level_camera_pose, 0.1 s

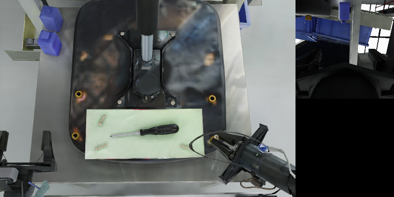R 173 814 152, -62 58 54, 66 0 76, 7. L -290 791 156, 0 5 100, -100 3 0, 86. Camera 919, 0 95 30, 100 0 0
R543703288438558554566500576007 L428698289500505600400503500086

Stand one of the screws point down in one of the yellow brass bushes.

R543705288438558554566500575004
